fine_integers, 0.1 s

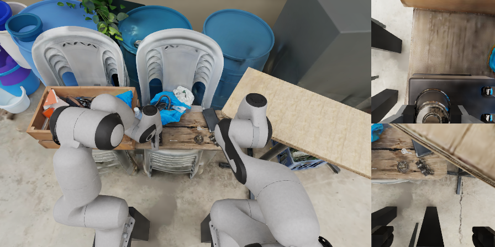R 323 -278 326, 1 -1 -100, 2 -100 1, 78. L 437 115 53, -2 -1 -100, 99 10 -2, 30. Camera -105 -43 1180, 50 -1 -87, 3 -100 2
32293,-27815,32632,31303,288,129,7800,43653,11496,5314,-20991,-23257,316,3021

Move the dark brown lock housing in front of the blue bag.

32290,-27814,32629,31304,288,127,7800,43886,11610,5020,-21193,-23148,-23,2416
